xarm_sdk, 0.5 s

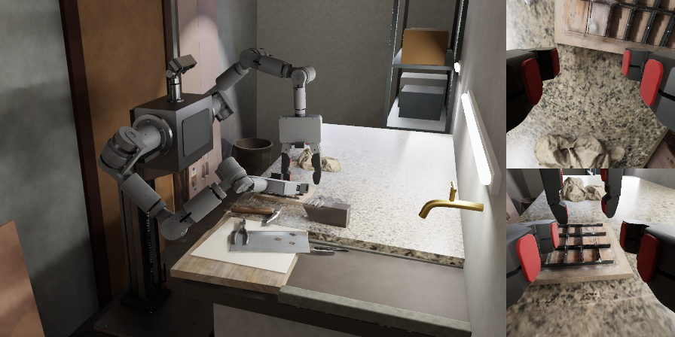R 470 83 63, 13 93 -34, 99 -13 2, 106. L 477 226 35, 6 2 -100, -100 -7 -6, 106. Camera 936 -1679 798, -32 88 -34, 94 34 0
right.set_servo_cartesian([470.2, 83.0, 63.2, 177.0, -70.1, 85.3])
right.set_gripper_position(850)
left.set_servo_cartesian([477.1, 225.6, 35.0, -176.7, 0.7, -86.1])
left.set_gripper_position(850)

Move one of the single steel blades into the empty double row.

right.set_servo_cartesian([438.9, 78.4, 62.7, 184.6, -73.5, 79.6])
right.set_gripper_position(847)
left.set_servo_cartesian([474.3, 224.8, 30.3, -177.2, 0.9, -86.0])
left.set_gripper_position(848)
